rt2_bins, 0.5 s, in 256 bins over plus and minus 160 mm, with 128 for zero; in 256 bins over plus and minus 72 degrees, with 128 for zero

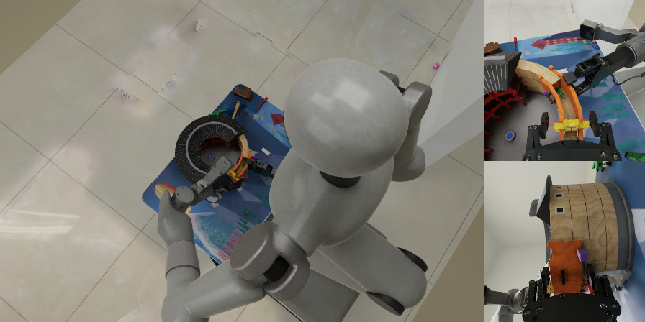R 245 -51 97, 95 32 0, 0 0 -100, 57. L 268 18 123, -15 -78 -60, -98 18 1, 61. Camera 14 285 1431, 19 -23 -95, -78 -63 0

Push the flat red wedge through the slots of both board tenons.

0 104 88 132 107 123 149 189 130 142 168 128 128 128 36
